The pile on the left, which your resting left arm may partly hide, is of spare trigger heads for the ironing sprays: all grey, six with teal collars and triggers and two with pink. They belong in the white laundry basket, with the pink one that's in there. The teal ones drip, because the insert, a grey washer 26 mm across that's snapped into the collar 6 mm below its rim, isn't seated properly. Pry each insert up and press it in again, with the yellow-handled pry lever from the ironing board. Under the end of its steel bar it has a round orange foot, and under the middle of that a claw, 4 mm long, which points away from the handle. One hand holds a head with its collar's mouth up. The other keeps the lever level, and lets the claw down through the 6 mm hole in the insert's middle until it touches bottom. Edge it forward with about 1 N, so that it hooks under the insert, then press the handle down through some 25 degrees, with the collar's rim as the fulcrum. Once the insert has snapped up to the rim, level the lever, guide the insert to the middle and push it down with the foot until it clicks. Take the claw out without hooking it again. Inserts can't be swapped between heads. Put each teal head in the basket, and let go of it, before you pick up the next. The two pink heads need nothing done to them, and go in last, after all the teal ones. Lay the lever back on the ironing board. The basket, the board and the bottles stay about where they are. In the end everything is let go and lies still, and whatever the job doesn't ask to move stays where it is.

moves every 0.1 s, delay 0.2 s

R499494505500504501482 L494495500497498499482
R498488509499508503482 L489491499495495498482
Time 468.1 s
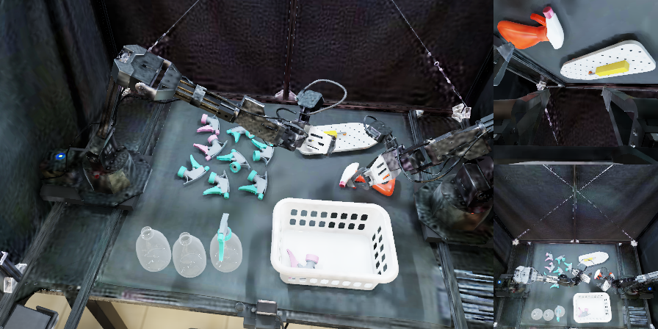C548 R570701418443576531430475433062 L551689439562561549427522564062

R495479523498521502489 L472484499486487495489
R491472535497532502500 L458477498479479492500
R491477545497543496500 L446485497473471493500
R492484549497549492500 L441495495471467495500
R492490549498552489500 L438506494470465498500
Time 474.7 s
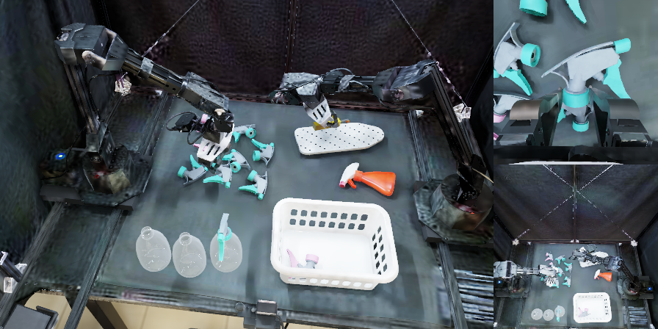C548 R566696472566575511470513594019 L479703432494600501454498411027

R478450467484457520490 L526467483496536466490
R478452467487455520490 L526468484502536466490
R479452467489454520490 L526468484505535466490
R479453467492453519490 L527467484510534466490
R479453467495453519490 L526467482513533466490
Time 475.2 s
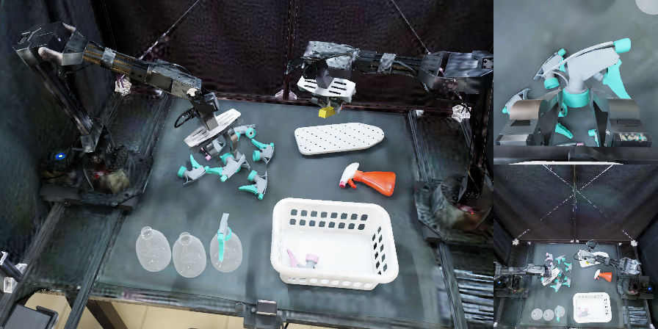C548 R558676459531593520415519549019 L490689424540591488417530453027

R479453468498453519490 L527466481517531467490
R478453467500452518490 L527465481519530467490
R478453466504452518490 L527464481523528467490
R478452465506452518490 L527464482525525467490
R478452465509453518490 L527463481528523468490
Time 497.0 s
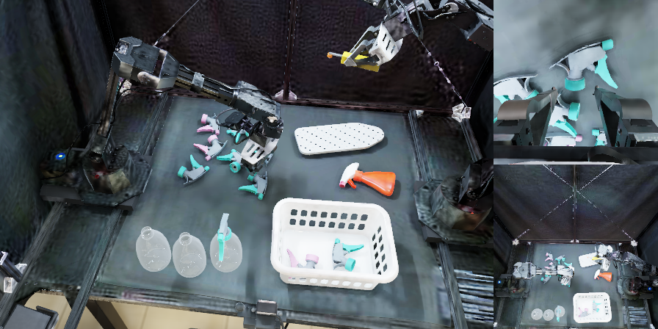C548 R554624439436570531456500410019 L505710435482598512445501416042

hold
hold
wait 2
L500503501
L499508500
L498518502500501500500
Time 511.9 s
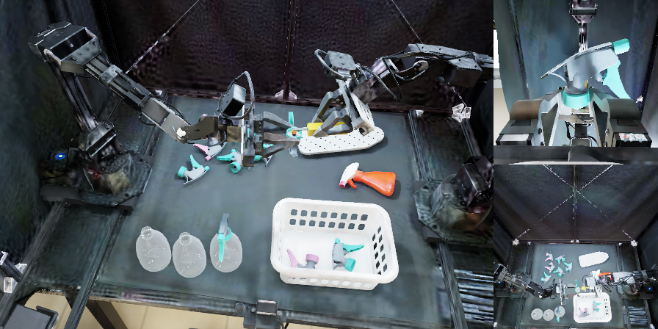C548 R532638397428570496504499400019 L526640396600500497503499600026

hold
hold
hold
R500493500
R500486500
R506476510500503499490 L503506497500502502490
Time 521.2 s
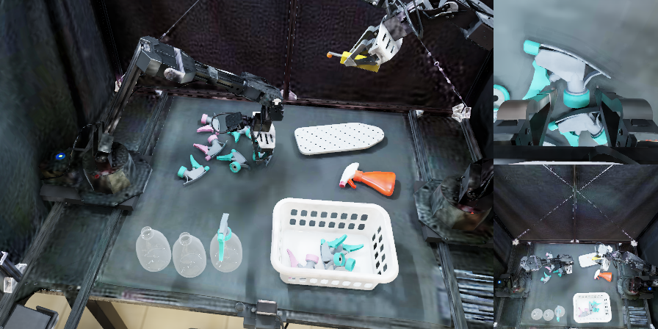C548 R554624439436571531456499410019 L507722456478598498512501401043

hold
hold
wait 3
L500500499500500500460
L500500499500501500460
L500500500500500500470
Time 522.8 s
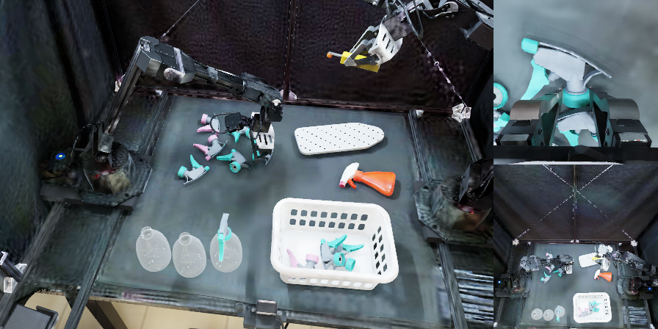C548 R554624439436571531456499410019 L506721456476597498512501401026

L520433491494520484490
L519438483493531476490
L516450477493537471490
L513461473496540469490
L511466472499540469490
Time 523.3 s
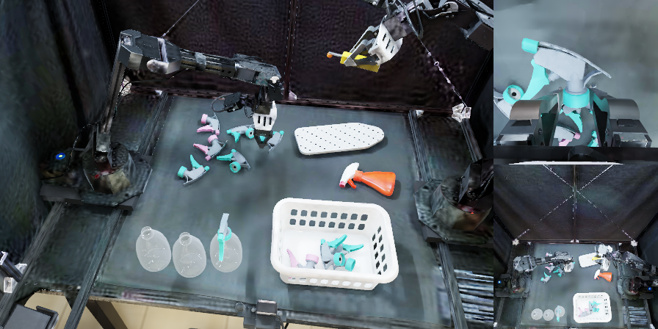C548 R554624439436571531456499410019 L510703453492600495484494402026

L510467472503539469490
L510467472506539468490
L511467472510538468490
L510467473512536468490
L510467473516535468490
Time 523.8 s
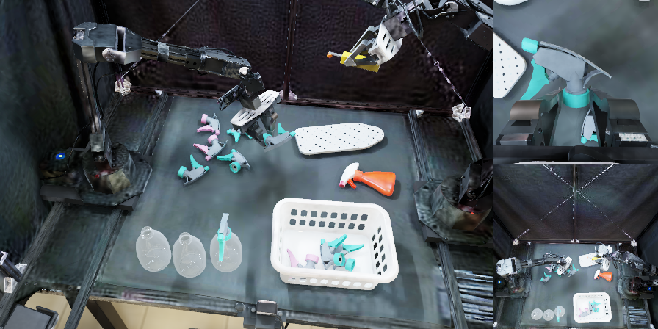C548 R554624439436571531456499410019 L514689440535593488426520436026

L510467473519534468490
L510466473522532468490
L510466473524530469490
L510465473527527469490
L510465473529526469490
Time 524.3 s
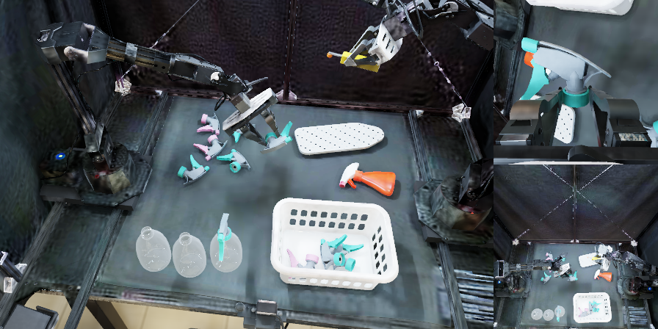C548 R554624439436571531456499410019 L517678429564575485424563487026

R496501494500498499490 L509466472532523470490
R493502488500495499490 L509466473533521470490
R482504472499488498490 L509464473536518471490
R474505458499482498490 L509464473537516472490
R466507443498476497490 L509463473538512473490
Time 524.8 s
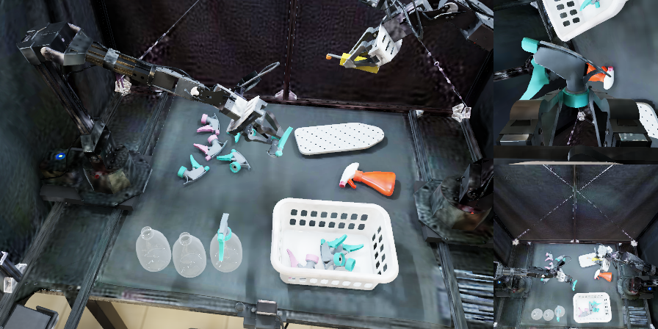C548 R552625436436571528460499408019 L521664416588545485468579552026

R462507436498473497490 L508463472540510473490
R462507435498474497490 L508464472539506475490
R464507436498476497490 L508465473540503477490
R474508450499484498490 L509469474539499480490
R483509461499490500490 L509467475535497481490
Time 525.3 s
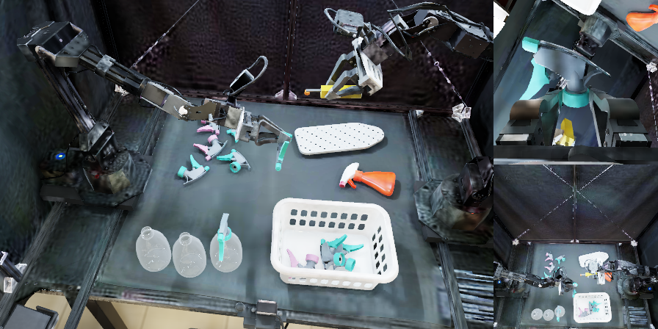C548 R537629410434575501496498400019 L524650404598518489503537593026

R492508476500496501490 L508473482525496486490
R496510484 L506478487517496490490
R498510491 L505486493508497494490
R499507494 L504491497503499496490
R500504497 L503493499
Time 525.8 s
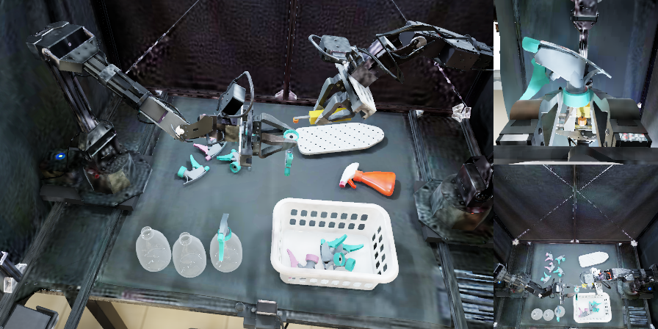C548 R532633399435576496504498400019 L525642397600503497503500600026

R500502498 L503493499
R500501498 L503494499
R501501498 L503494499
R500500498 L502496499
R500500498 L501495500
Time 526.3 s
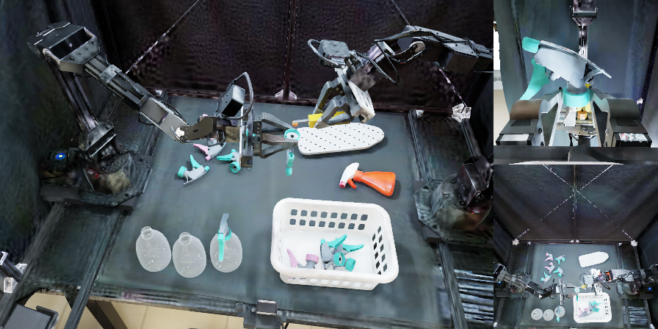C548 R532634399435576496504498400019 L526641396600501496504499600026

L501499499
hold
hold
hold
hold
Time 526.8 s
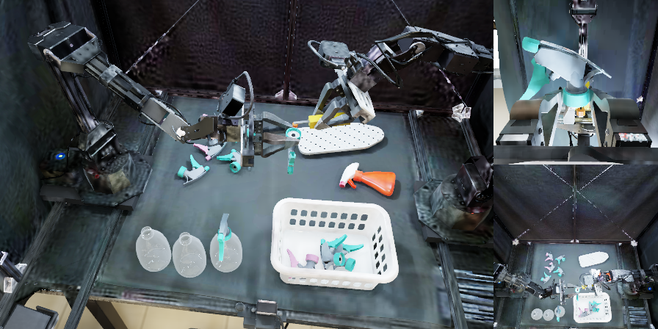C548 R532634399435576496504498400019 L526640396600500497503499600026

R500503499
R500505498
R499507496
R499508495
R500506497
R500506498
R500506500
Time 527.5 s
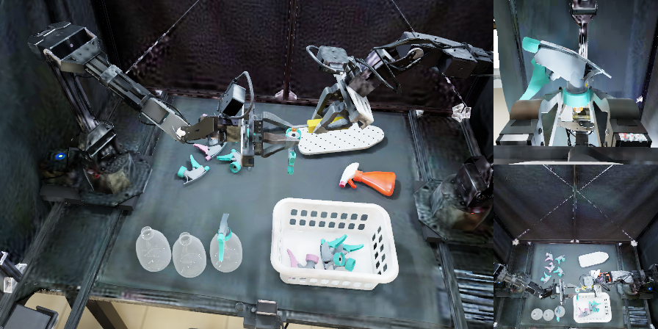C548 R532637397435576496504498400019 L526640396600500497503499600026

R501504500
R501502499
R501503500
R501502500
hold
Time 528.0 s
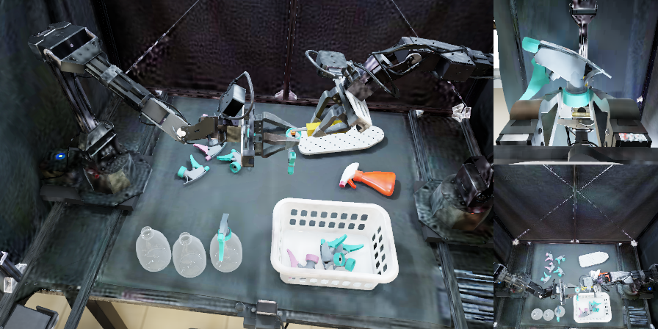C548 R532638397435576496504498400019 L526640396600500497503499600026

R501501500
R500502500
R500502500
R500502500
R500502500
R500502499
hold
hold
R500502500
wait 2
R501500499
R502499499
R502499499
R502500498
R502500498
R501500497
R501501498
hold
R500499500
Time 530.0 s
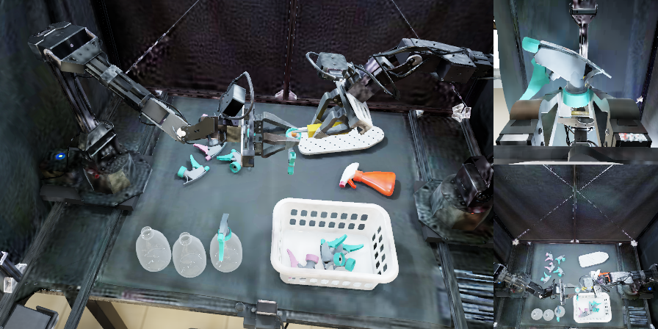C548 R532639397435576496504498400019 L526640396600500497503499600026

hold
hold
R500499500
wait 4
R499499501
R498499502
R498500501500500502490
R497500502500500503490
R497501502500500505490
R498501502500500506490
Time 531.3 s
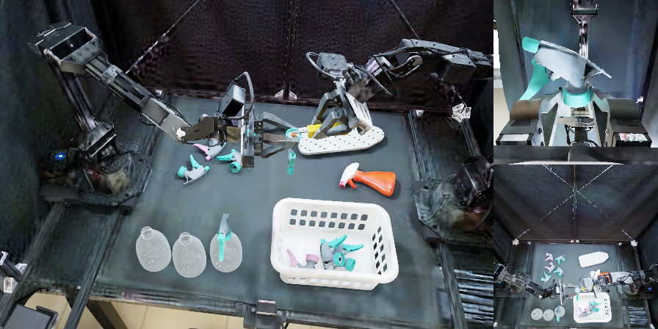C548 R532639396434575495504497400019 L526640396600500497503499600026

R498502502500500510490
R498503502499500513490
R498503503499500514490
R498503502499500514490
R498503502499501515490
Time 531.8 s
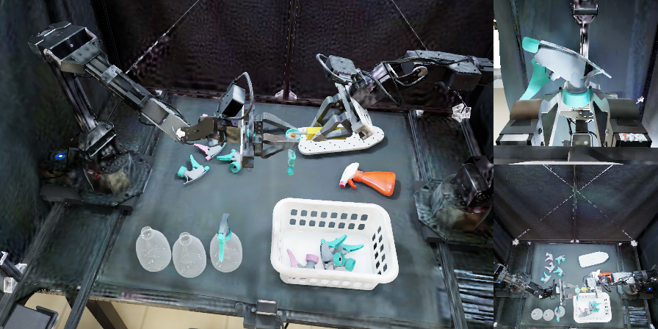C548 R531640396424564494505497400019 L526640396600500496504499600026

R498503503499501515490
R498502503500500514490
R498502503499500513490
R498502503499501512490
R498501502499501511490
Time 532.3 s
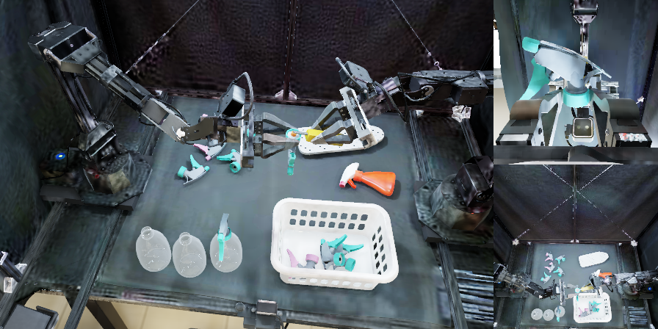C548 R531642396413548493506497400019 L526640396600500496504499600026

R499501502499501509490
R499500502499501508490
R499500502499501505490
R499499503500501503490
R498499502
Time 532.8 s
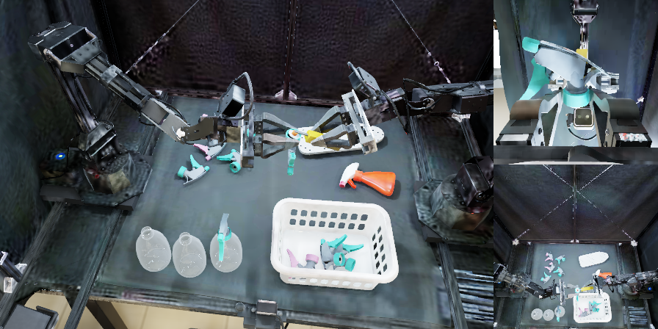C548 R531642396407535492507496400019 L526640396600500496504499600026

R498499502
R499499501
R499500503
R499500502
hold
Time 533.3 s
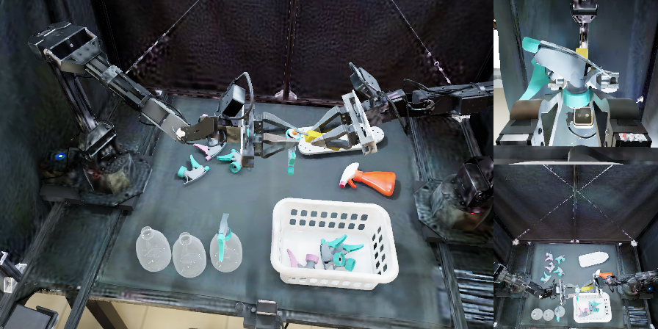C548 R531642396406534493507496400019 L526640396600500496504499600026

hold
hold
hold
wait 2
R501497500501500493490
R502495500501500485490
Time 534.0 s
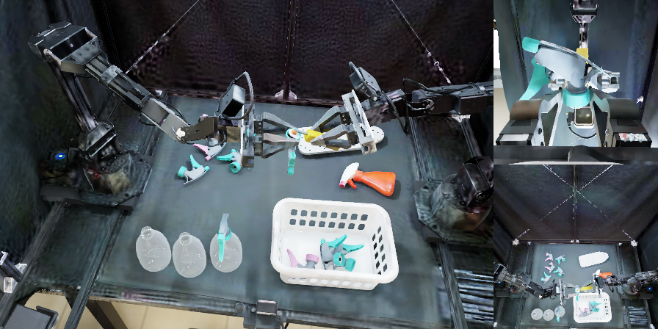C548 R531642397406534493506496400019 L526640396600500496504499600026

R503492500502500480490
R503492500503500478490
R502491500503500479490
R501492499502500479490
R501494498501500485490
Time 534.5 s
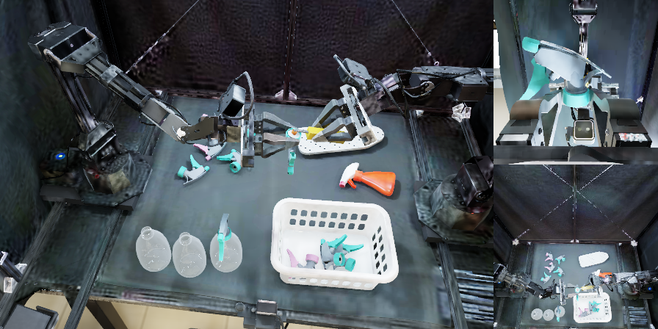C548 R532641398419558494505497400019 L526640396600500497503499600026

R501496498501500490490
R500499498500500495490
R500501498
R501501498
hold
